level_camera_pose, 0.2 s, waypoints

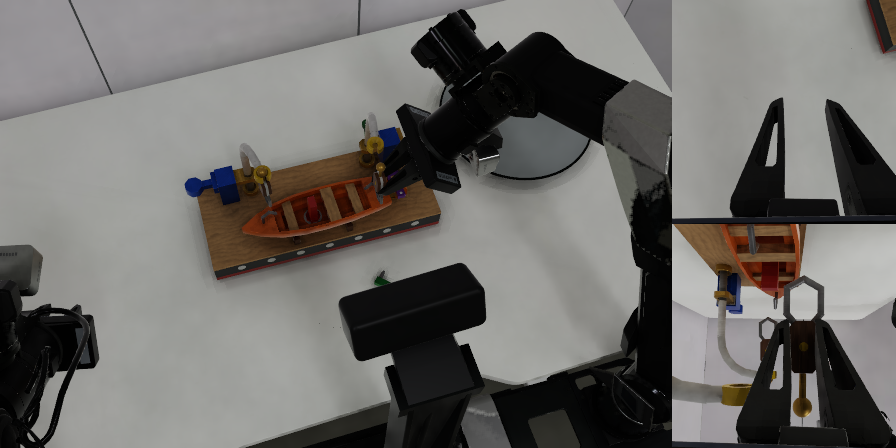R 58 754 437, -65 73 -19, 27 0 -96, 17. L -286 717 259, -3 71 70, 100 0 5, 29. Camera 902, 0 89 45, 100 0 0
R515688359435573481527500404017 L428679315497571570600500505029

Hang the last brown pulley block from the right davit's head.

R514687361434573481527500404000
